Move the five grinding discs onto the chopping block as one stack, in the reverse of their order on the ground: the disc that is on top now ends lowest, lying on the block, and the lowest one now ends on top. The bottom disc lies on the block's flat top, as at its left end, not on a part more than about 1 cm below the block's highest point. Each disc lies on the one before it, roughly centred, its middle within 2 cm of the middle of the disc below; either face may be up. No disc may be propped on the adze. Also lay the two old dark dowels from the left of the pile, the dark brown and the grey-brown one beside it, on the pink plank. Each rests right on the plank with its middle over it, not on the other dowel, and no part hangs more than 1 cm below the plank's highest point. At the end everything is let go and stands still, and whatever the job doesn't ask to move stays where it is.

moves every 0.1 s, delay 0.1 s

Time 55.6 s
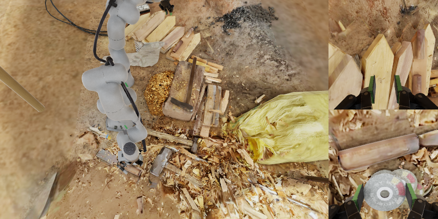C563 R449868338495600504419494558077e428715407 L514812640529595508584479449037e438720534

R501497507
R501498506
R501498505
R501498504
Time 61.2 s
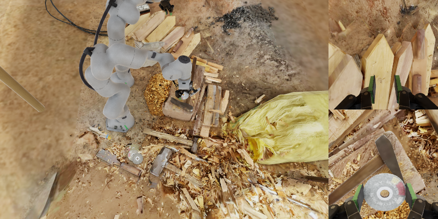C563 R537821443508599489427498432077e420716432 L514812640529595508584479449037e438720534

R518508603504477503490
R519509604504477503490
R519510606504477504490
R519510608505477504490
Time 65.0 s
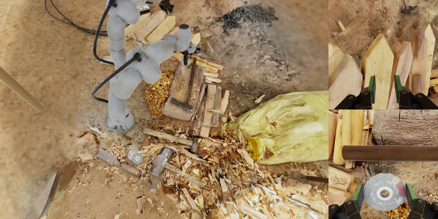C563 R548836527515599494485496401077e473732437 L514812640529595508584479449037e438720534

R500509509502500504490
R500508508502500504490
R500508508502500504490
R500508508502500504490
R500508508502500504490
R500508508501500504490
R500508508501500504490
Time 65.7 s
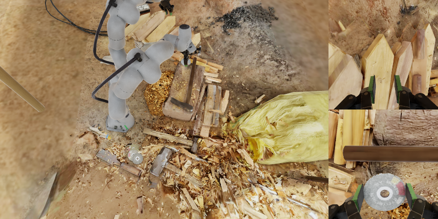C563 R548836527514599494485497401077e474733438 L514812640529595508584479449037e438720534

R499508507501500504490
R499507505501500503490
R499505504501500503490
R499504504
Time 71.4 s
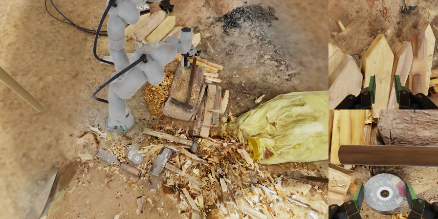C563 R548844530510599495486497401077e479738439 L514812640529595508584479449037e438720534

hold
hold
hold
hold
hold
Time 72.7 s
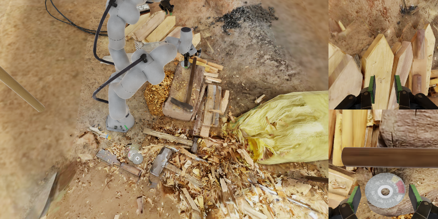C563 R549844531512599496485498401088e478737439 L514812640529595508584479449037e438720534

R488447475500502501500
R484440463499503503500
R482447440499503503500
R480458421498503503500
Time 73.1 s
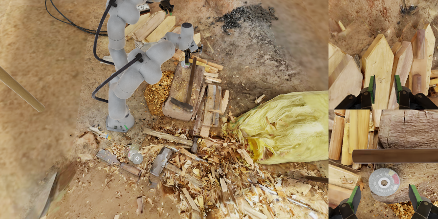C563 R550830528513599498482500402088e473732436 L514812640529595508584479449037e438720534

R479476403497503503500
R479490393497504502500
R479498391498505501500
R480501391498505500500
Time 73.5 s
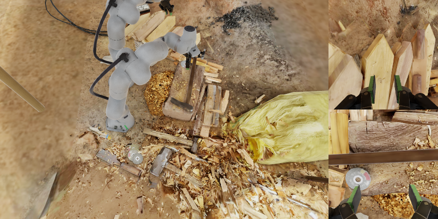C563 R549821505509600498478500402088e458722429 L514812640529595508584479449037e438720534

R481501392498505500500
R482499393498505499500
R483498396499506499500
R483497398500506499500
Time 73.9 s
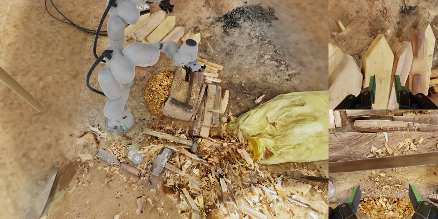C563 R547822475507600497473499404088e442717428 L514812640529595508584479449037e438720534

R483497400501506499500
R484497402501505499500
R484498403501505499500
R484498406502505499500
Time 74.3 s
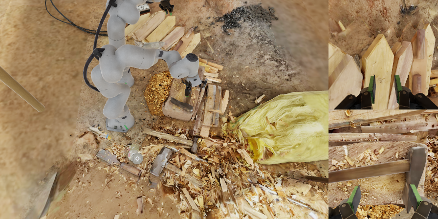C563 R546821445506600496467498406088e432715428 L514812640529595508584479449037e438720534

R485498408502505499500
R485498409503505499500
R484498410503505500500
R483499411502505500500
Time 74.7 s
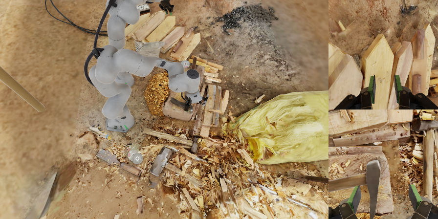C563 R544821416505600496462498408088e429715426 L514812640529595508584479449037e438720534

R478501412502505500500
R474503413501505500500
R466507415501504501500
R461511417501504501500
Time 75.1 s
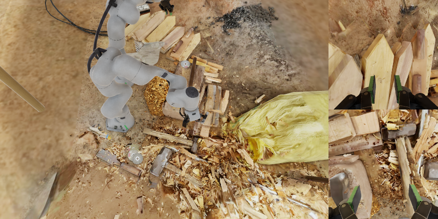C563 R540821388505600497455500410088e429715423 L514812640529595508584479449037e438720534

R453516422501504501500
R446519426501504501500
R437523435501503501500
R431525442501503501500
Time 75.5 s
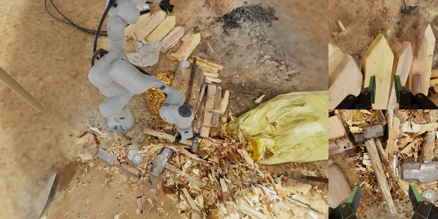C563 R527824364503600498450500413088e428714420 L514812640529595508584479449037e438720534

R423527453501503500500
R418527461500504500500
R413527469500504500500
R409525475500504499500
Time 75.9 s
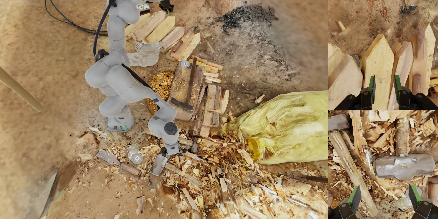C563 R507833346501600500445500416088e426714418 L514812640529595508584479449037e438720534

R409525479500504499500
R409526481500504499500
R415535488499503499500
R421544495500503499500
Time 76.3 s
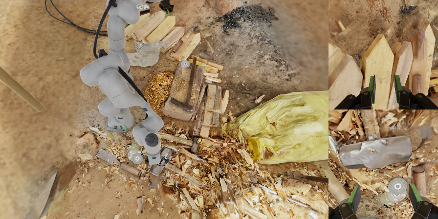C563 R481842336499600500441500420088e423714418 L514812640529595508584479449037e438720534

R435553507500503499500
R447560514500503499500
R462562518
R471561520
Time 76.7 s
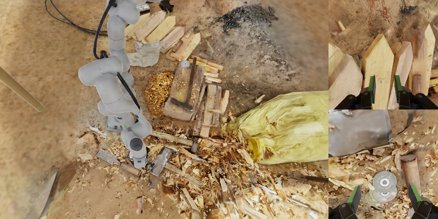C563 R463857335501600499437500422088e423715414 L514812640529595508584479449037e438720534

R477553519
R480546517
R484533513
R487522511
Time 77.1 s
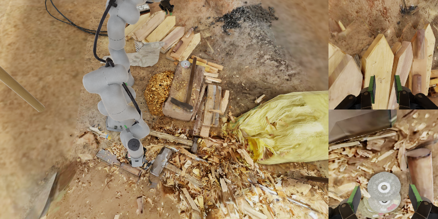C563 R458872340500600499437499422088e429716404 L514812640529595508584479449037e438720534

R491513509
R493507508
R494503508
R494502508
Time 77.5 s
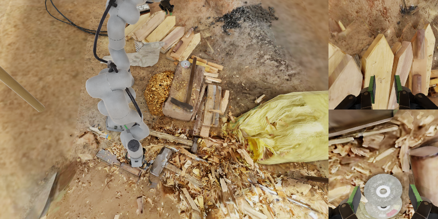C563 R456877340499600499438499422088e433717398 L514812640529595508584479449037e438720534

R494502508
R494503509
R494503509
R494502509
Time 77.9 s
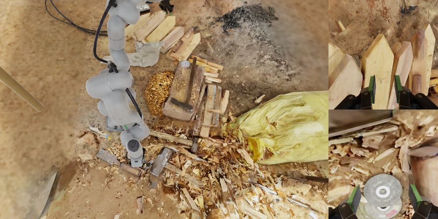C563 R456877340499600499438499422088e433717398 L514812640529595508584479449037e438720534

R494502509
R494501509
R494501509
R494501509
R494501509
R494501509
R495501507
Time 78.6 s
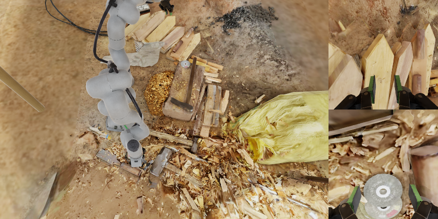C563 R456877341499600500437499422088e433717398 L514812640529595508584479449037e438720534

R497500505
R499498502
R500497501
R500497500
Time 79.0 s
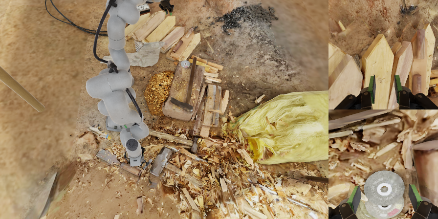C563 R455878342500600500437500422088e433717398 L514812640529595508584479449037e438720534

R500497500
R500497500
R500497500
R500497500
R500497500
R500497500
R500497500
R500500500502501499500
R501502501503501498500
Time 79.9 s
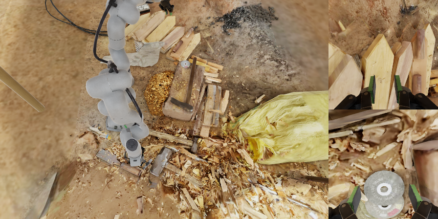C563 R454878342500600500437500422088e433717398 L514812640529595508584479449037e438720534

R501504501503500498500
R503506502503499499500
R505508502
R505510502
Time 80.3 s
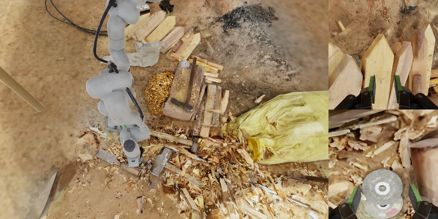C563 R454878342503600501436503423088e433717398 L514812640529595508584479449037e438720534

R504511502
R503512501
R503512500
R503511499
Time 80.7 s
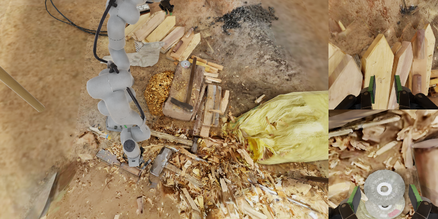C563 R454879343504600502437504423088e434717398 L514812640529595508584479449037e438720534

R503510498
R503509497
R502508496
R502507496
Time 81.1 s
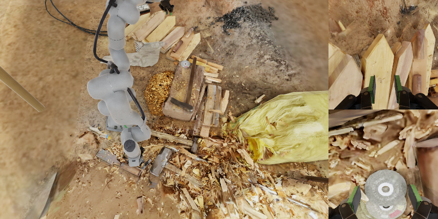C563 R454879344504600502437504423088e435718397 L514812640529595508584479449037e438720534

R502506495
R503506495
R503505495
R503505495
R502505495
R502505495
R502505496
R502505496
R502505496
R502505495
R503506495
R503506495
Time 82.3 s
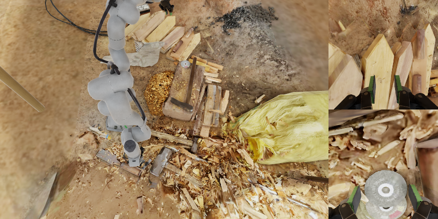C563 R454880344503600503437504422088e435718396 L514812640529595508584479449037e438720534

R502505496
R502504496
R501504497
R501503497
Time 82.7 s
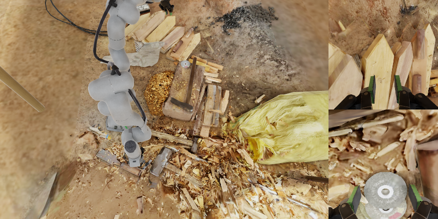C563 R455880343503600503437504422088e436718395 L514812640529595508584479449037e438720534

R501503497
R501503497
R501503497
R501503497
R501503497
R501503498
R501502498
hold
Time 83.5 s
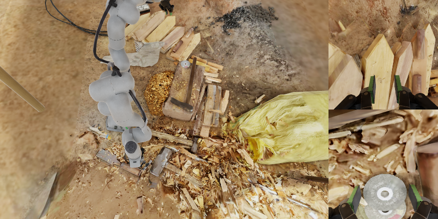C563 R455881343502600503437504422088e437719394 L514812640529595508584479449037e438720534

hold
hold
hold
hold
R500499501500501499483
